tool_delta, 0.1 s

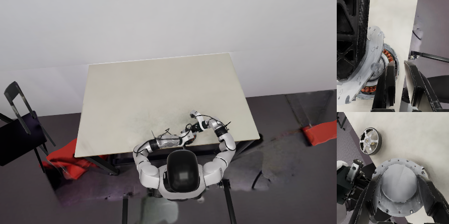R 112 1041 438, -75 66 -1, 48 54 69, 57. L 121 1064 373, 72 66 23, 31 -1 -95, 14. Camera 1114, -2 88 48, 100 2 0

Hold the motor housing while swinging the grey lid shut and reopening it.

R500500500500500500483 L496500506499500500501
